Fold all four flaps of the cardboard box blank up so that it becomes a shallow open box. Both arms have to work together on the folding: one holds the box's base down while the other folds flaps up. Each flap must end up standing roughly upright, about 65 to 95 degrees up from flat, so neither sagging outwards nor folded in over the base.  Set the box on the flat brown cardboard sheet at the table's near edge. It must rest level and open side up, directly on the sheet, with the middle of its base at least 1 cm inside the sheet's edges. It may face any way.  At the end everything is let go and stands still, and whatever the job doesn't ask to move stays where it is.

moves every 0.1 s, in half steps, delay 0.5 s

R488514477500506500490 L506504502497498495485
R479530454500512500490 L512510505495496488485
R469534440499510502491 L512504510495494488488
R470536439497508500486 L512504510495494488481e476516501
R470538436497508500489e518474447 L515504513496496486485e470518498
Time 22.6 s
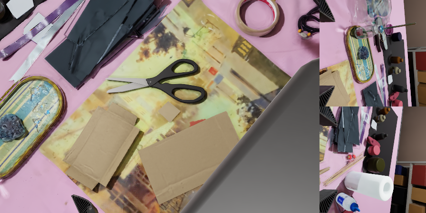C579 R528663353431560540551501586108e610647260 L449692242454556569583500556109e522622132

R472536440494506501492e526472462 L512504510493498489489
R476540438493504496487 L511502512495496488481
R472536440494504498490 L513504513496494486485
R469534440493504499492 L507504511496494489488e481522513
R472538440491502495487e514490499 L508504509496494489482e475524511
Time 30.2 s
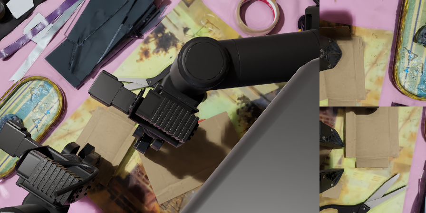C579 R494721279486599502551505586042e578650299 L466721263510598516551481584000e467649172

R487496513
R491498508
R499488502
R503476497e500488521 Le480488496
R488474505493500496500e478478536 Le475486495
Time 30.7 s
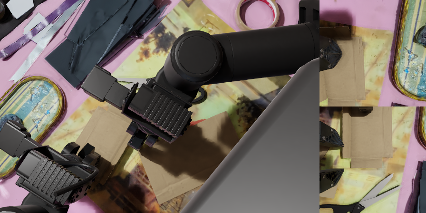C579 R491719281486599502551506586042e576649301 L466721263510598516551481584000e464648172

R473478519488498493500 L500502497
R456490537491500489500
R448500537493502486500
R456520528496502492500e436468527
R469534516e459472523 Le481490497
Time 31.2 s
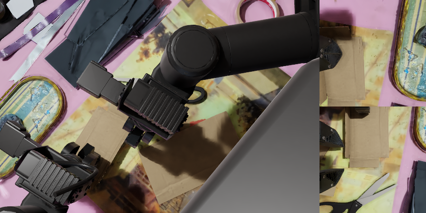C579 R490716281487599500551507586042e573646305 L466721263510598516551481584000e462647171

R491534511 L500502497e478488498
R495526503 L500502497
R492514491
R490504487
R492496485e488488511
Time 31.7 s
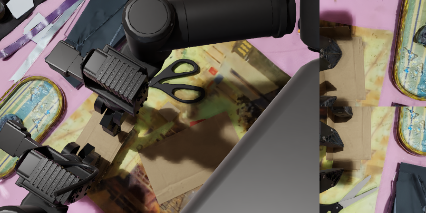C579 R481717286495599492552510585042e559641311 L466721263510598516551481584000e461646171

R495490491e492484516 Le486490498
R493486489 Le483488499
R492488485 L498502496
R490492484
R490494481e486490507
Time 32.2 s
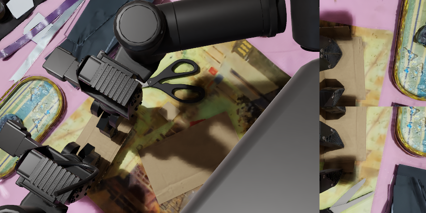C579 R479721286495600493552509585042e556640311 L466721263510598516551481584000e458645171

R497500495505498497500e484486510
R504504508512498495500
R505508509512500495500 Le484490500
R503510505505500497500 Le483488499
R503512503e490484512
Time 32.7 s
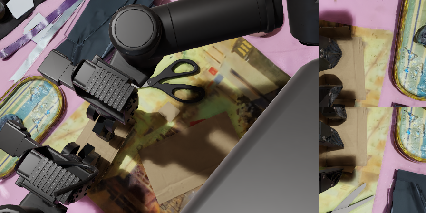C579 R477719283495600492552509585042e554638313 L466721263510598516551481584000e456643171

R500510503e490480518
R501506508
R502506504
R502506501
R502504501
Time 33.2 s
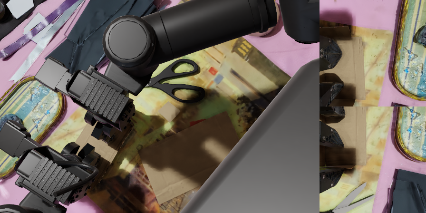C579 R478721284499600498552502585042e551636313 L466721263510598516551481584000e454642171

R500504503
R500502503
hold
R502504501
R502504501
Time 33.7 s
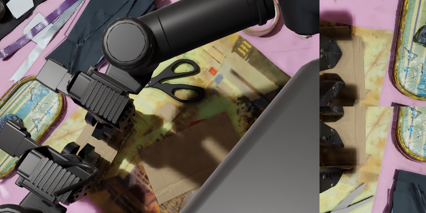C579 R478722284499600499552502586042e550634315 L466721263510598516551481584000e454642171

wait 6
L496492499
L493484499
L469482516500494500500
L446482536503488500500
Re494486513 L456486531503492500500
Re493484515 L459492531503492500500e479490525
R505502504 L451498537501488498500e479492532
R505502504 L457504529500490500500
R503502503 L481510520
R503502503 L501514508
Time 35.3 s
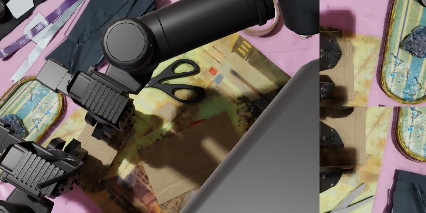C579 R478722284499600498552502585042e549634315 L459719265508598516547482586000e452641173

R503502503 L506512505
R503502503e494486510 L512506502
R503502503e493484512 L513502500
R503502503 L513500500e493494496
R503502503 L514498499e491492495
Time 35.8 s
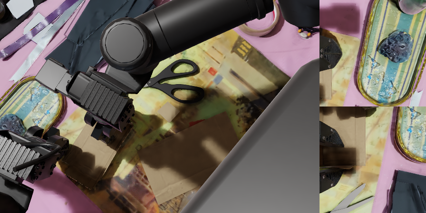C579 R477722284498600498552502586042e548632317 L450721270507598516541482589000e449640178

R503502503 L514492499
R503502503 L513486500
R503502503 L513482500
R503502503 L513482500
R503502503e495488509 L507490504
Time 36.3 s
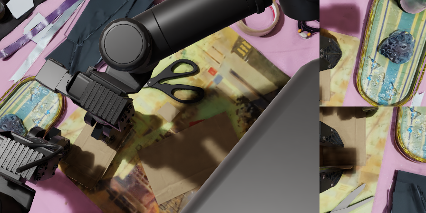C579 R477722284498600498552502586042e547630318 L451722270507598516541482589000e448640178

R503502503e495488509 L501500506
R503502503 L502508504
R503502503 L506512505
R503502503 L513502503e493494499
R503502503 L516492500e491492495
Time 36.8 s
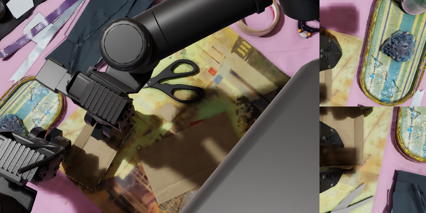C579 R477722284498600498552502585042e547630318 L452719270507598516541482589000e447639177

R503502503 L513490500
R503502503 L513490500
R503502503 L513488497
R503502503e495490506 L513488497
R503502503e494488508 L513490497
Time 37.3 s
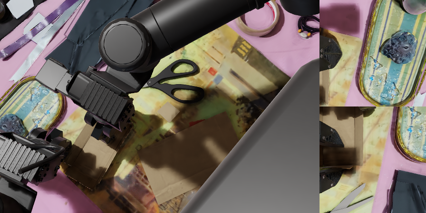C579 R477722284498600498552502586042e547629319 L452721269507598516541482590000e447639177

R503502503 L514492499
R503502503 L511494499
R503502503 L507496501e494494498
R503502503 L503496503e493494499
R503502503 L505494504
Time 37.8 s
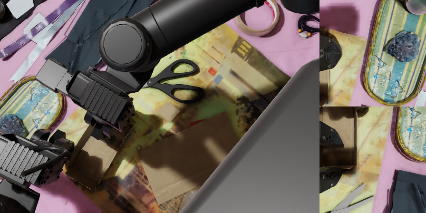C579 R477722284498600498552502585042e546628320 L453719268507598516542482589000e446638176

R503502503 L505494504
R503502503 L505496504
R503502503 L502498504
R503502503 L502498504
R503502503
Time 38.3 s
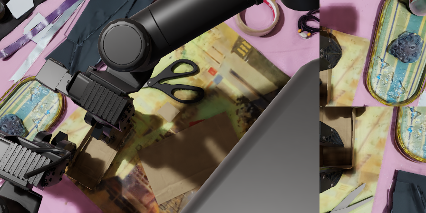C579 R477722284498600498552502586042e546627320 L454719268507598516541482589000e446637175

R503502503
R503502503
R503502503
R503502503
R503502503
R503502503 L496484502
R503502503 L491470505
R503502503 L497466487502512501515
R503502503 L510474466502522501515
R503502503 L519492446499514502533
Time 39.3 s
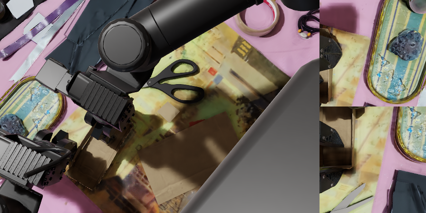C579 R477722284498600498552502586042e546627320 L455718268508598517541482589000e445637175

R503502503 L525506435499504502525
R503502503 L521510450500502500516
R503502503 L515518466498500499513
R503502503 L514526477500500500509
R503502503 L513536482499500502506
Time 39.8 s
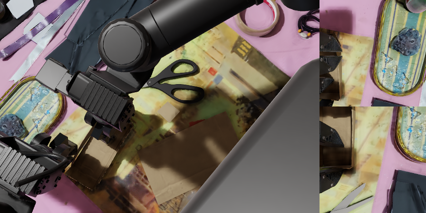C579 R477722284498600498552502586042e546627320 L456712265509598516549481585014e443634173

R503502503 L509538486
R503502503e495490506 L505526494e499502504
R503502503e495490506 L504508495498500499479
R503502503 L500496500500500500479
R503502503 L497496500499500502464
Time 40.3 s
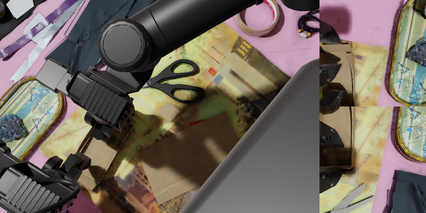C579 R477722284498600498552502586042e546627320 L460716256509598517550481584040e444632165

R503502503 L500498500499500502474
R503494503495498503500 L502498501500500500486
R502490504489498507500
R499486504488500508500
R493486499492500506500
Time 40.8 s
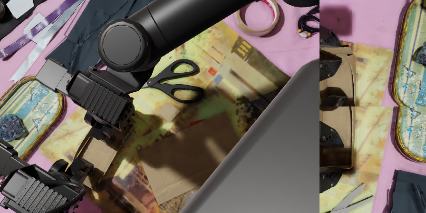C579 R477722284498600498552502586042e545626321 L462720255509598516550481584020e445632165

R494488501492498506482
R497488500488498508482
R501488508487500510486
R498490506489500507494
R496492502495500503474
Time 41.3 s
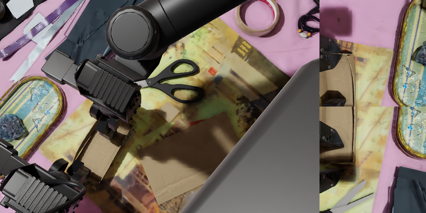C579 R479722285495600493551509585042e549625324 L462719256509598516550482584002e445633165

R494492498499500502475
R494492498499500502484
R494492498
R494492498
R494494498
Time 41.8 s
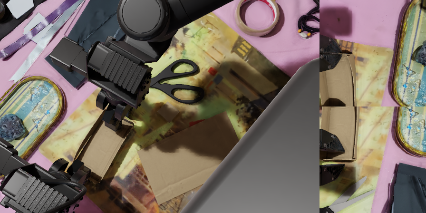C579 R480721287491598484550518585021e553623327 L462719256509598516550481584002e445633165

R496496499
R496496499
R496498499
hold
hold
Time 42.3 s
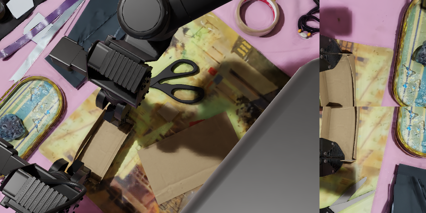C579 R480720286490598484550519584002e554623327 L462719256509598516550481584002e445632165

R500490500 L500490500
R500480500 L500480500
R514472499502504501498 L513470500500502500499
R528470497 L523468501500506500499
R552480491500510500498 L543474499501510498499
R566486487500512500498 L554482495501512498499
R560494488498510499498 L549492494501510498499
R563498487498510499498 L551496495500510500499
R568500487501512498498 L556498495500514500499
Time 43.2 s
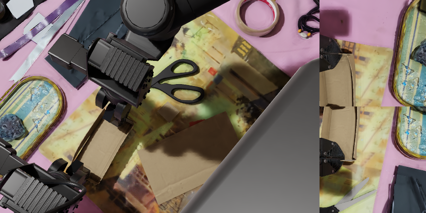C579 R481715286489598484551519584002e556622328 L463715255509598515551482584002e444632165

R581504484500514497498e580512494 L566498496500516497499
R554504488498508499498e553510492 L544498495498510499499
R554506488498508499498 L545502496498508499499
R563504487501512498498 L551504495500512500499e503508513
R581508484500514497498 L568506494500514497499e503510515
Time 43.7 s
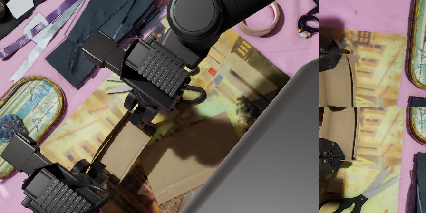C579 R494712283487598485559520579002e571622331 L473712255510598515559482579002e446633165

R553508490500508497498 L544502495500510497499
R547512490500508497498 L539504496500508500499
R547512490500508500498 L538508498500510500499
R557514488500508497498 L548510496500510497499
R543510489500506497498 L535508495498508499499
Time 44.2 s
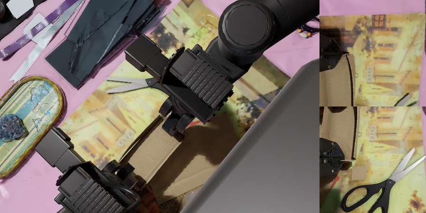C579 R509712280486598486566520572002e586623330 L485712254512598514566482573002e448636167

R532514490498504499498 L526512493
R525518492500504500498e523506488 L519516495500504500499e497500510
R524518494e519506487 L518516497e492498509
R517514496 L513512497
R513512497498502499498 L508510499500502500499
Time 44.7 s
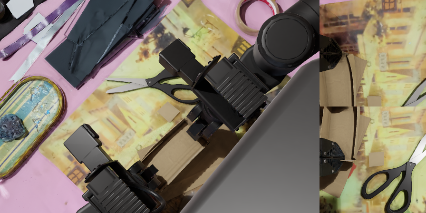C579 R520714278485598488571519567002e596622328 L494714253513598513571482568002e450639170

R511510499 L507508501
R510512501 L507508501
R507514501 L504510501
R506516499 L504512501
R507512498 L503508500e492496506
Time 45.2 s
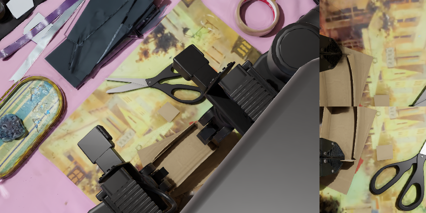C579 R524717277485598488573520566002e600622326 L498717253513598512573482566002e450639172

R507506498 L504504498e492496506
R505504497 L503502497
R505504497 L503502497
R505504497 L503502497
R505504497 L503502497
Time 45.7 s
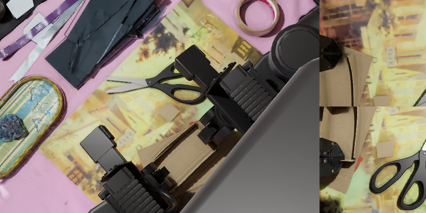C579 R525719277485598488573520565002e600622326 L499719253513598513573482566002e450640172

R505502497 L503502497
R505502497 L503502497
R504502498 L503502497
L503502497
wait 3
R501500498500500500514 L501502498500502500515
R501500498500500500514 L501502498500502500515
R500498500500500500525 L498500499500500500526
R499498502502500501519 L496498502500500500518
R499484504502500501512 L494484501500500500512
R502472504500500500505 L493472499
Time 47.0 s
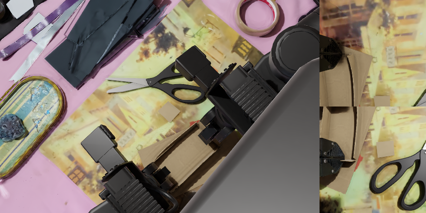C579 R525719277485598488574519565003e600622326 L499719253514598513573481565003e449639173

R504454508 L490454499
R504440511 L488442495
R513428522 L478428489e466464485
R521422528 L469422482e458452478
R514452524 L476452488
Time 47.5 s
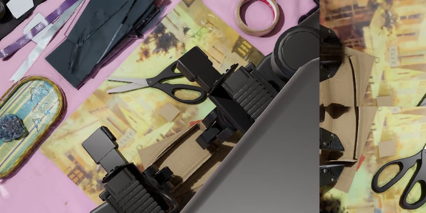C579 R526718277486598487574519565028e602621326 L499718252514598512574482565028e448638172

R501482511 L490482499
R497496503
R496496502
R496498502
hold
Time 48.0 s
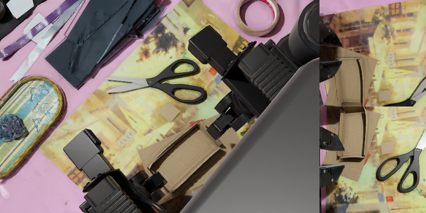C579 R530703280486598487574519565029e607612329 L495703249514598512574482565029e443632169

hold
hold
hold
hold
hold
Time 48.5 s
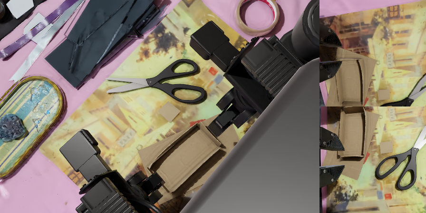C579 R530702281486598487574519565029e608611329 L495702249514598512574481565029e442631169

hold
hold
hold
hold
hold
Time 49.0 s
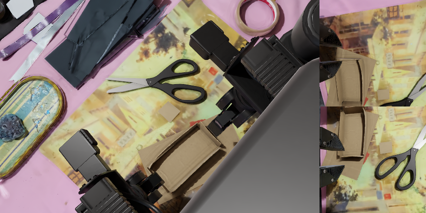C579 R530702281485598488574519565029e608611329 L494701249514598512574481565029e442631169

hold
hold
hold
hold
hold
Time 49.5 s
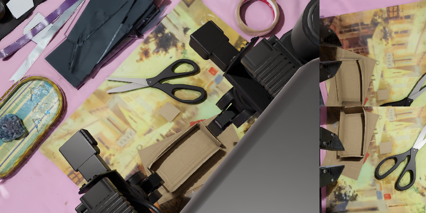C579 R530702281485598488574519565029e608611329 L494701249514598512574481565029e442631169

done
